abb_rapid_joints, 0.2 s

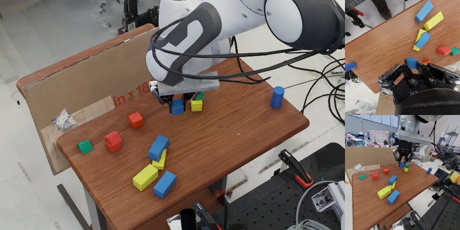R joints 2 31 2 -117 0 150 25, 591 42 100, -1 2 -100, 36 93 2, 30. Camera -157 516 1095, 56 -34 -76, -53 -85 0
MoveAbsJ [1.8,31.0,1.9,-117.1,0.0,149.9,25.2], vmax, fine, tool0;
g_MoveTo 30.1;

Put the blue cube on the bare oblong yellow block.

MoveAbsJ [7.1,28.1,0.9,-121.8,-1.6,151.7,31.7], vmax, fine, tool0;
g_MoveTo 0.0;
